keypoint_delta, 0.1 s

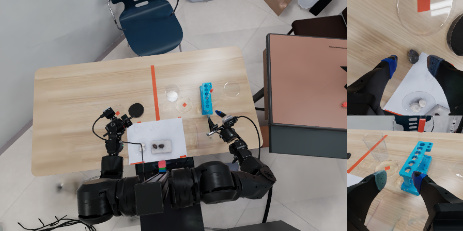R 188 901 227, -48 26 84, 88 12 46, 41. L -266 974 182, -16 96 21, 81 0 59, 46. Camera 1015, 0 97 23, 100 0 0

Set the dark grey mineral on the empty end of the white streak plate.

R511506514513468520526470514 L501501499500501494507502499
